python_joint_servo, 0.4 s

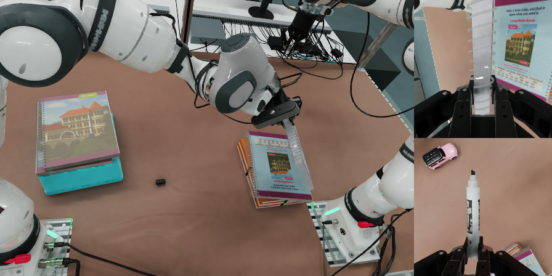R joints 30 16 -21 -93 11 105 47, 607 -378 299, -7 6 -100, -65 -76 0, 16. L joints -31 28 -44 -105 -3 166 123, 221 -238 304, -7 -69 -72, 9 72 -69, 24. Camera -251 201 865, 58 -23 -78, -14 -97 18
right.servo_j([0.527, 0.288, -0.368, -1.625, 0.190, 1.830, 0.817])
right.gripper.move(0.016)
left.servo_j([-0.547, 0.494, -0.770, -1.828, -0.054, 2.903, 2.149])
left.gripper.move(0.024)

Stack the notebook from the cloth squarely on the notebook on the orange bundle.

right.gripper.move(0.000)
left.servo_j([-0.548, 0.646, -0.803, -1.788, -0.059, 3.005, 2.239])
left.gripper.move(0.000)
